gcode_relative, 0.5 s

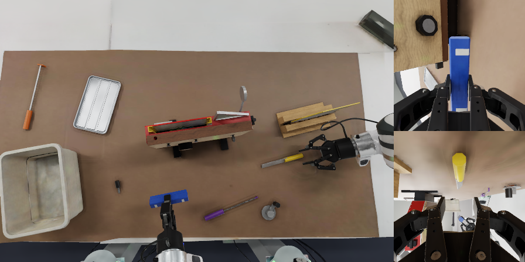R 456 -427 69, -21 85 -48, -97 -24 0, 47. L 313 95 170, 72 13 -68, -67 -12 -73, 27. Camera 451 16 885, 13 -3 -99, -1 -100 3

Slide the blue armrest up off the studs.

T1 G91 G1 X0.0 Y0.0 Z0.0 A0.0 B0.0 C0.0 S47.6
T2 G91 G1 X-86.6 Y35.0 Z-67.9 A-4.9 B30.6 C-1.2 S0.0
